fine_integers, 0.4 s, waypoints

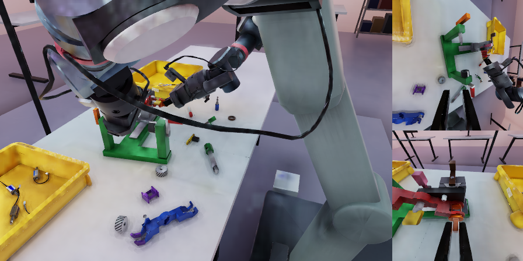R 364 -100 93, 83 16 -53, 16 -99 -4, 9. L 286 217 206, 26 -56 -79, 1 -81 58, 20. Camera -87 676 538, 33 -77 -54, -92 -39 -1
36375,-10026,9323,-26474,-1865,-14617,886,28592,21673,20625,25051,1134,3289,1970

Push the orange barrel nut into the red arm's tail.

36505,-10084,9192,-26218,-2218,-14814,0,28601,21652,20651,25050,1135,3286,2019
